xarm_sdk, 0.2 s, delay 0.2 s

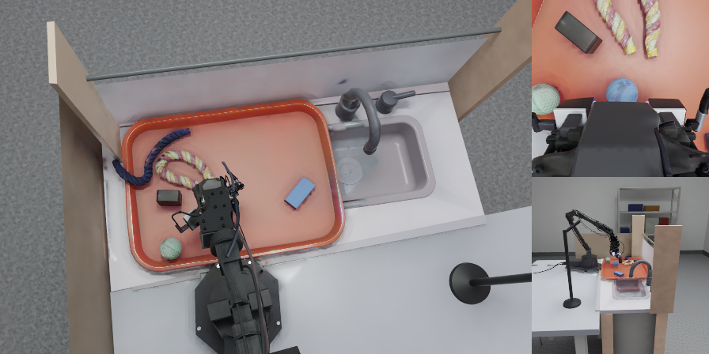R 169 43 146, 16 11 -98, 58 -82 0, 41. Camera 0 1 947, 26 -7 -96, -7 -100 5
arm.set_servo_cartesian([169.1, 42.7, 146.0, 179.8, -10.9, 35.1])
arm.set_gripper_position(831)

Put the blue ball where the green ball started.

arm.set_servo_cartesian([170.3, 44.6, 125.6, 180.0, -11.0, 35.3])
arm.set_gripper_position(850)
